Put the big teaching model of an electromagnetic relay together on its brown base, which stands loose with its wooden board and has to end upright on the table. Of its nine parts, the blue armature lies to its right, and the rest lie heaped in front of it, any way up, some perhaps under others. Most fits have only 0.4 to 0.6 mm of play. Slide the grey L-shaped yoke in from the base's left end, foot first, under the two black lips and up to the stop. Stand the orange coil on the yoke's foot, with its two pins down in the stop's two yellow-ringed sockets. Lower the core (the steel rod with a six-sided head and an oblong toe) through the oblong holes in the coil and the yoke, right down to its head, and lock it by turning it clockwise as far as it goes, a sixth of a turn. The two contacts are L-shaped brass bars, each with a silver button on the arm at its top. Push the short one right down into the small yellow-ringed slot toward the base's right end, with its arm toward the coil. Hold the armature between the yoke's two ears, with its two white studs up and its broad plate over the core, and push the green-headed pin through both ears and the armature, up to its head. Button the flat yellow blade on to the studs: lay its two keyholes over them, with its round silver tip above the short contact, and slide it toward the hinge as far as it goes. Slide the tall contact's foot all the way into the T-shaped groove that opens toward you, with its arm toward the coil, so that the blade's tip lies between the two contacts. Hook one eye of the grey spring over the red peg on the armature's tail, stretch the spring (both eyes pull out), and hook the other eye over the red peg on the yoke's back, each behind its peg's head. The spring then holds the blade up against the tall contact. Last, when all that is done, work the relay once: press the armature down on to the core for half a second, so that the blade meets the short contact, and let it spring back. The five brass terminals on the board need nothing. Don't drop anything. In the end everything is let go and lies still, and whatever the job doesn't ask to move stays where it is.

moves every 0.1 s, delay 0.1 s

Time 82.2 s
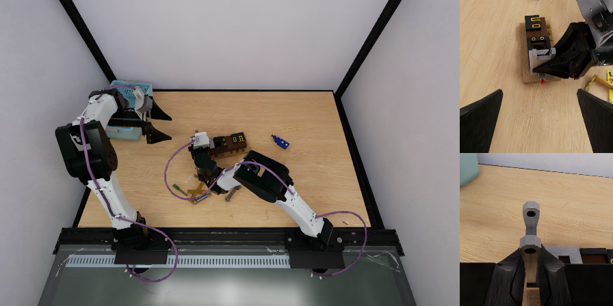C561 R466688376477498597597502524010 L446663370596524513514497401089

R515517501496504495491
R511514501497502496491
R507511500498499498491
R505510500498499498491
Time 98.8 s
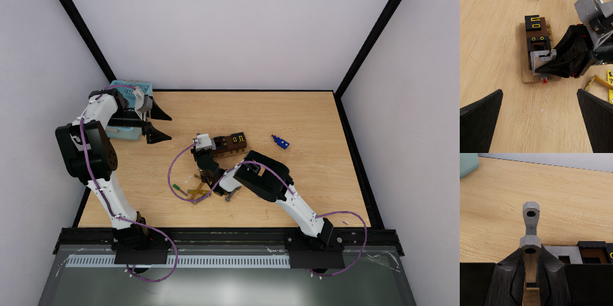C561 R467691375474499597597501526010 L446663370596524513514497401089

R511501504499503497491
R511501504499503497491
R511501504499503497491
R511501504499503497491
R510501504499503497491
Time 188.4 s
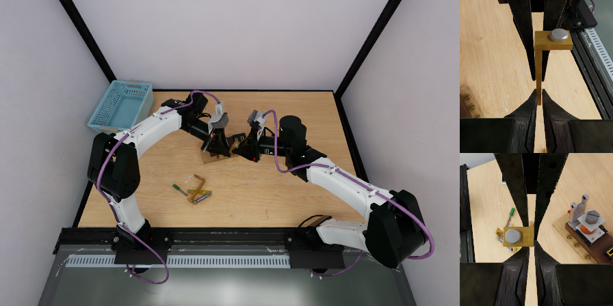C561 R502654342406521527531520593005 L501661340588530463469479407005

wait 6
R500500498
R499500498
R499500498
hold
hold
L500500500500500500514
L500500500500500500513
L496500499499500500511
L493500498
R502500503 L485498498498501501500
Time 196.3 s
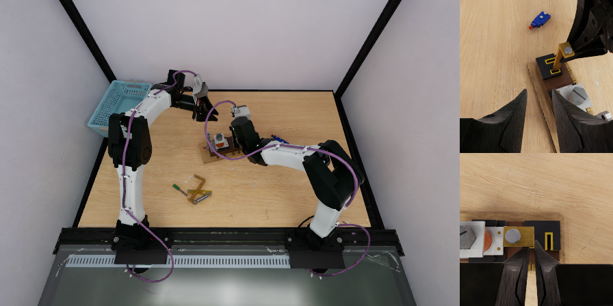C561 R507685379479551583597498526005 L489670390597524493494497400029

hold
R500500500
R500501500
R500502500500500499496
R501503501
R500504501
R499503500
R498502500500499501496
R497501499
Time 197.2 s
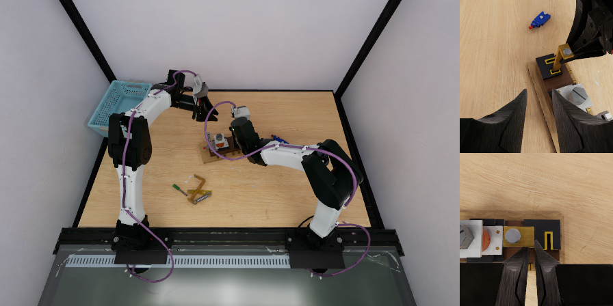C561 R508686379480552583597497525005 L489670390597524493494497400029

R498502500
R499502500
R500502500501500500496
R501502501
R500502500
R499503500
R498503499500499501496
R497504499
R498504499
R499504500
R499504500
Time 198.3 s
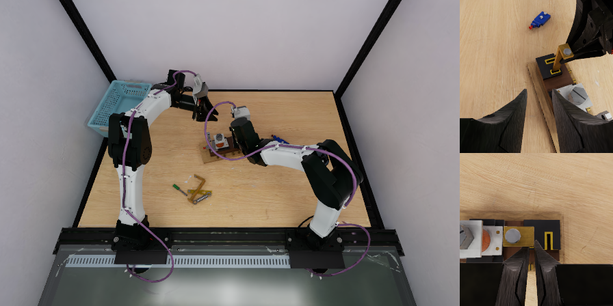C561 R508686379480551583597497525005 L489670390597524493494497400029

R499504500
R499504500
R499503500
R499503500
R499503499
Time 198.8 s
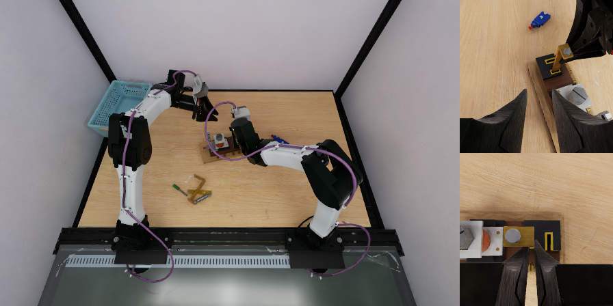C561 R507686379479551584597498525005 L489670390597524493494497400029

R499503499
R500503499
R500503499
R501502499
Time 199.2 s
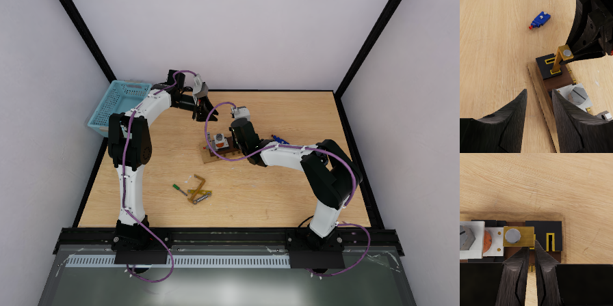C561 R507687379479550584597498526005 L489670390597524493494497400029

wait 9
R500501499
R500503500
R500506500
R500509500
R500512500
R501514500
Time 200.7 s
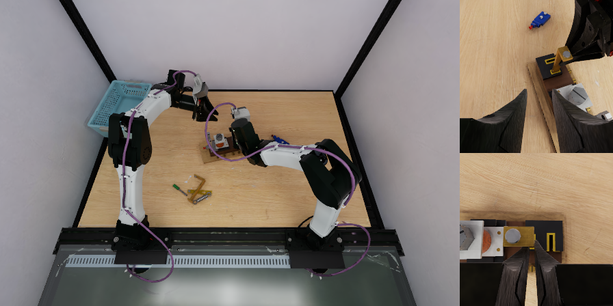C561 R507688379478550584597499526005 L489670390597524493494497400029

R500515500
R500515500
R500514500
R500511500
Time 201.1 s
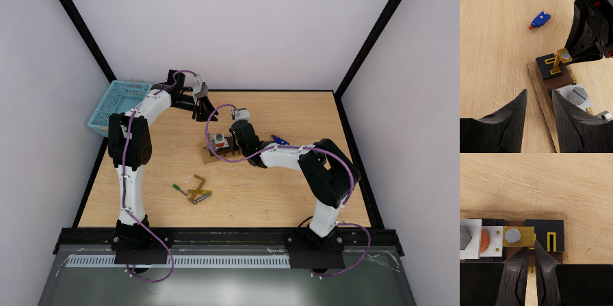C561 R507689379478550584597499526005 L489670390597524493494497400029

R500510500
R501509500
R500509500
R500508500
R501506500
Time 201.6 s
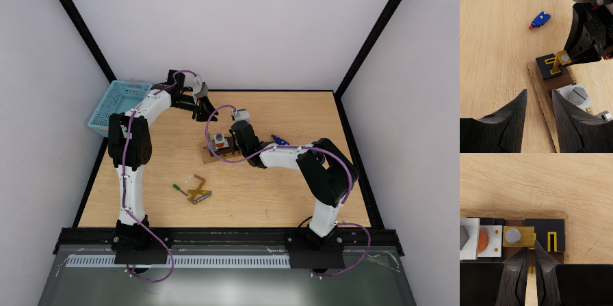C561 R507691379478551583597499526005 L489670390597524493494497400029

R501502500
hold
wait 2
R500500500500500500516
R500499500500500500516
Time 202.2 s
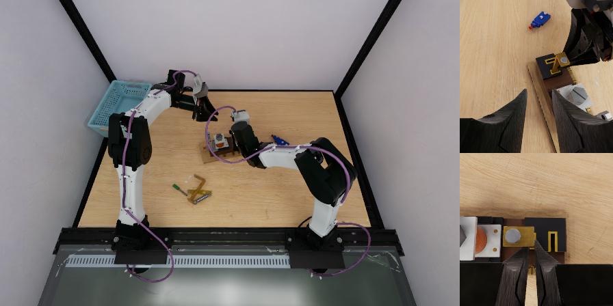C561 R507692379478551583596498526005 L489670390597524493494497400029

R500499497500500500514
R499494497
R500487492501500501500
R501481487
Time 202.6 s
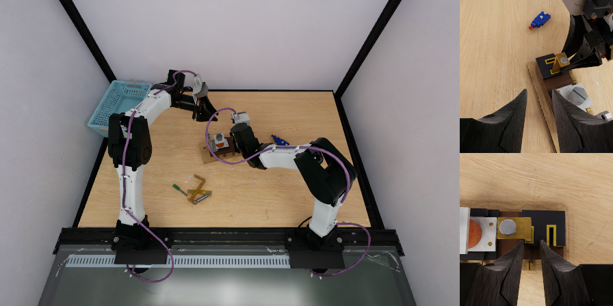C561 R508694378479554582596497526019 L489670390597524493494497400029

R502474482
R500466480504500503500
R495462488506501505500
R494464494507501506500
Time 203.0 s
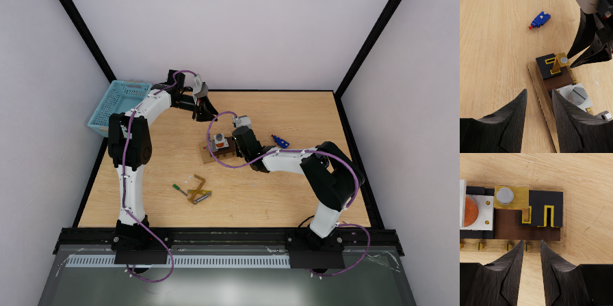C561 R511693372479557580596495528019 L489670390597524493494497400029

R495473500506502505500 L499497501505499502500
R497480501505502504500 L498495502509499504500
R497480502505502504500 L493484500520497509500
R496480502505502504500 L489470499531496514500
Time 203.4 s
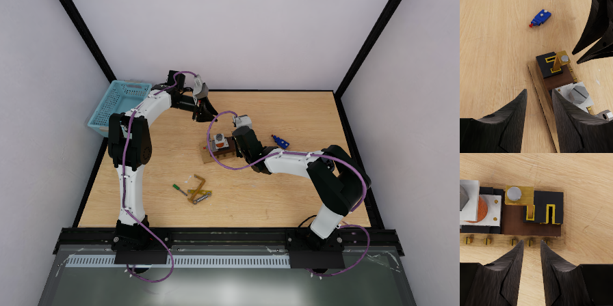C561 R510691370478556580596496529019 L488671390597525494494497400029

R495479503505502504500 L480463486538496522500
R495478503506502504500 L475458477544498527500
R495479503505502504500 L468480462537500531500
R496483504505502504500 L461505453528501534500
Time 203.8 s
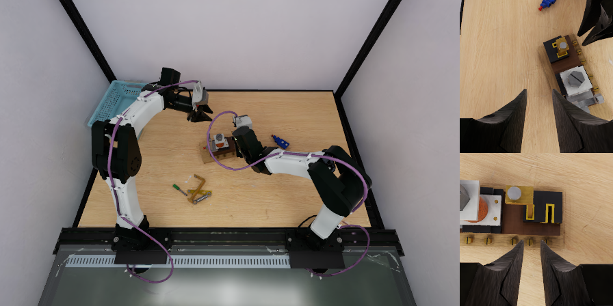C561 R510690370479555581596496528019 L484665386591540505496521402029

R497489504503501503500 L456533449516503536500
R498495504 L453549448508504536500
R497497503 L452552447504506535500
R497497503 L451550444502508534500
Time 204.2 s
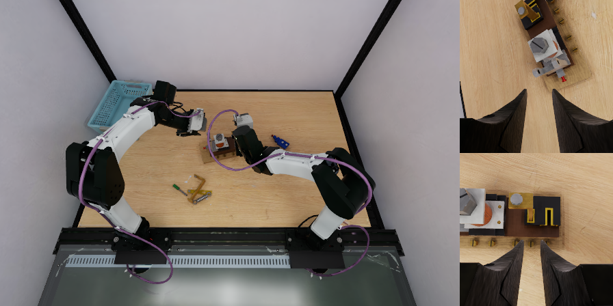C561 R510686370479553582596497527019 L472671368574566513482537409029

R497497503 L450543442501511533500
R497497503 L450538442501513532500
R498498502 L448535442500516532496
R498498502 L446534441500517532500
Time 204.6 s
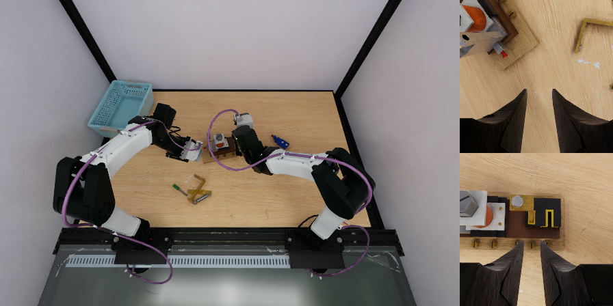C561 R510686371478552583596498527019 L459685349553585505464528411029

R498499502 L452531448501517528500
L458529454501516525500
L471525468501512518500
R500502500 L482523479501508512500
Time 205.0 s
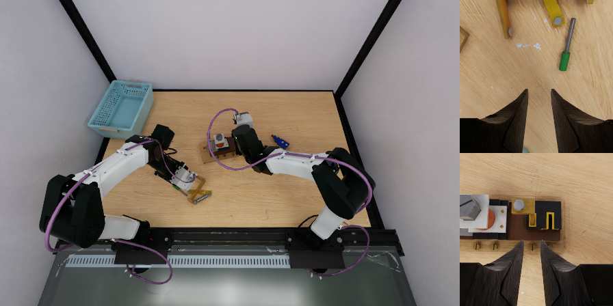C561 R509685371478551583596498527019 L447694333532595498447516417026

R501503499 L489517488500505508500
R501503499 L494512493501504505500
R501503499 L496505498501503504500
R501503499 L496503499501503503500
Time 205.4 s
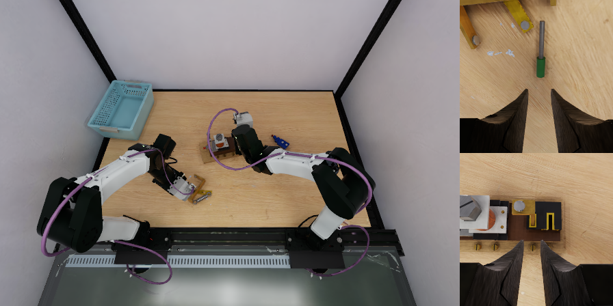C561 R509685371478551583596498527019 L444699328525597495443511419026

R501503499 L496502499501502503500
R500503499 L496502499501502503500
R500503499 L496502498501502503500
R501503499 L495502498500502503500
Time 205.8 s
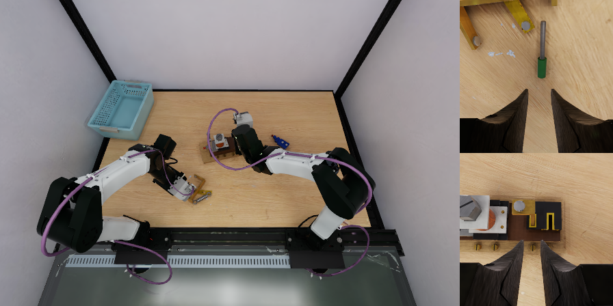C561 R509685371478551583596498527019 L444700329525597496442512419026

R501503499 L496501497500502503500
R500503499 L497500499
R501502500 L498500498
R501502499 L499500498
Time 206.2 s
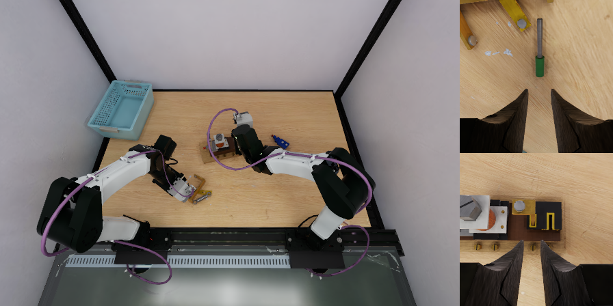C561 R509685371478551583596498527019 L443700329523597496440511420026

R501502499 L499500498
R501502500
R501502500
R501502500 L502501502501500499500
R501502500 L503503505503500499500
R501502500 L505509506504499498500
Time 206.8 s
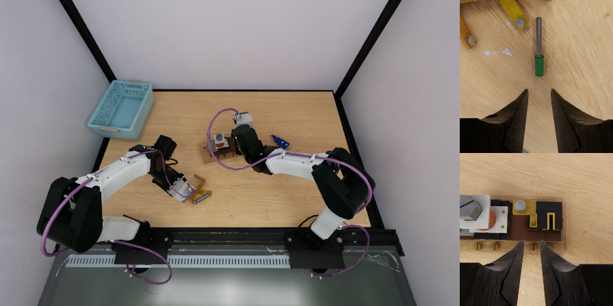C561 R509685371477551583596498527019 L443700329522597496440511421026

R501502500 L507514507506499497500
L507518507505499497500
L507519506504499498500
L507516506503498499500
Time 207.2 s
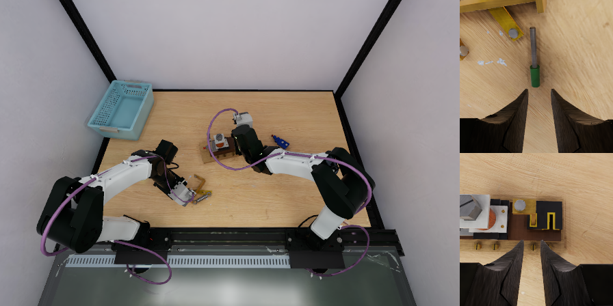C561 R509685371478551583596498527019 L443704327523597497439512422026

L506515504501498499500
L504511503
L502507503500497499500
L502504503
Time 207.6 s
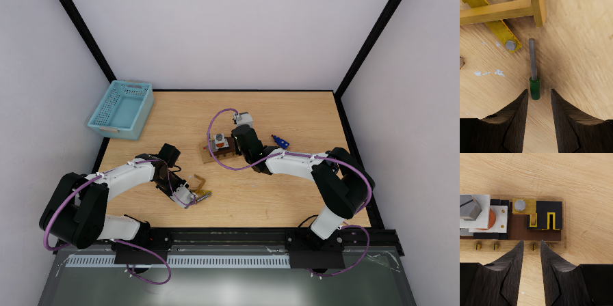C561 R509685371478551583596498527019 L444709327523597498438513423026

L502503503
L502503503
L502503502
L501503502
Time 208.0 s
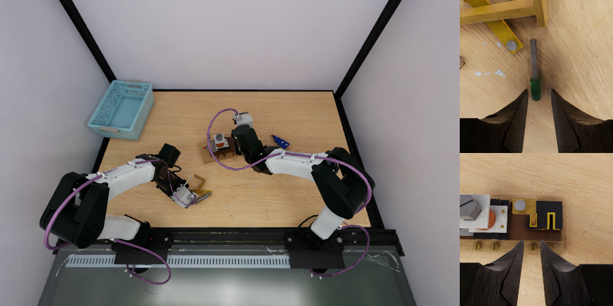C561 R509685371478551583596498527019 L445709327523597499439514422026

L501502502
L501502502500500500474
L501502502500500500474
L501501501500500500484
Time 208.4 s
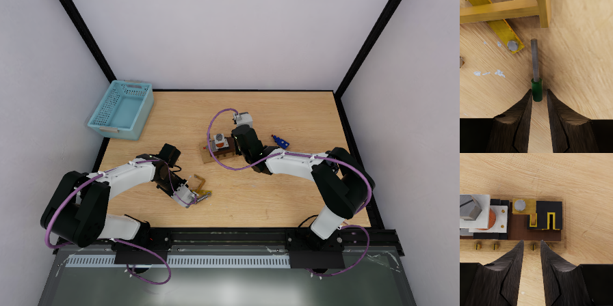C561 R509685371478551583596498527019 L445709328523597499440513421014

L501500501500500500490
L501500501500500500490
L501501501500500500490
L501499500
L501497500501500499490
L499490496500500500490
L496483492499500500490
L497474492498500500490
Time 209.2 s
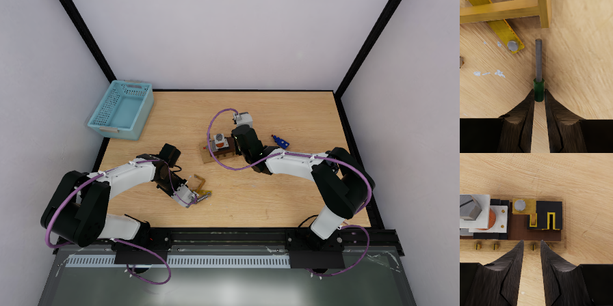C561 R509685371478551583596498527019 L445709328523597499440513421011

L497465495498500501490
L501466503499500500490
L502471508501500499490
L501481504
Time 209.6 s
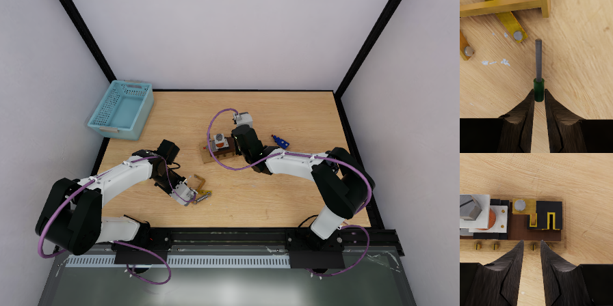C561 R509685371478551583596498527019 L445702328523597498440513421011

L499487500
L499489499
L499489500
L500489501
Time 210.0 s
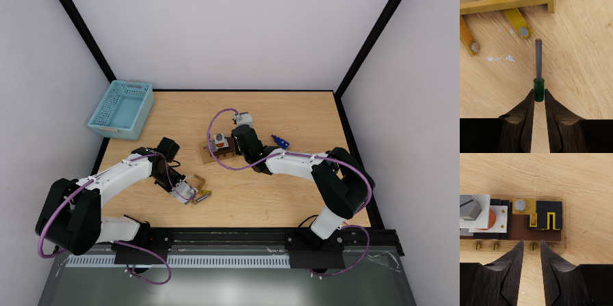C561 R509685371478551583596498527019 L445701328523597498440512421011

L500489502
L501490503
L501493502
L500497500
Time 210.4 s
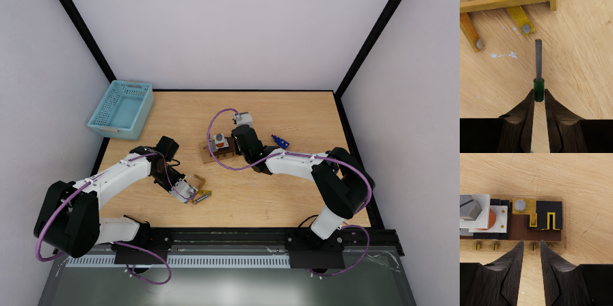C561 R509685371478551583596498527019 L445699328523597499440514421011

hold
hold
hold
hold
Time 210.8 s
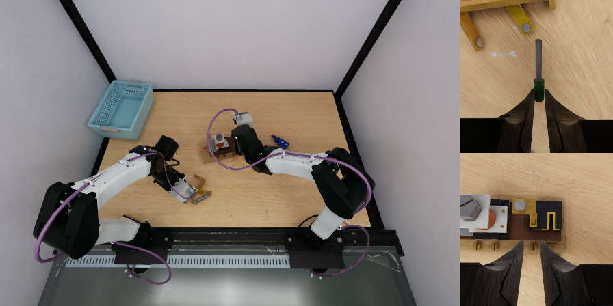C561 R509685371478551583596498527019 L445698328523597499440513421011

hold
R506504498499498496500
R511507497498496493500
R527517491495490485500
R541524486493485478500
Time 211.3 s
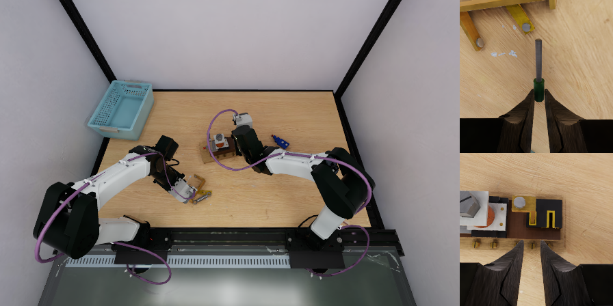C561 R509686371477552583596497528019 L445698328523597499440513421011

R556528482492477473507
R562522480492471473507
R559509487497463478508
R555500493500457483500
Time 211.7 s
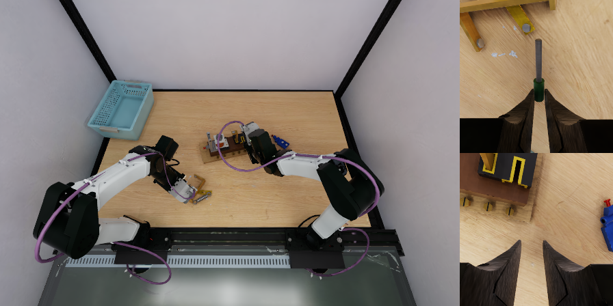C561 R529699365480567571586478545026 L445698328524597499440513421011

R548486507509454490506
R541475517516453496500
R536459528526456503506
R531446535533459507500
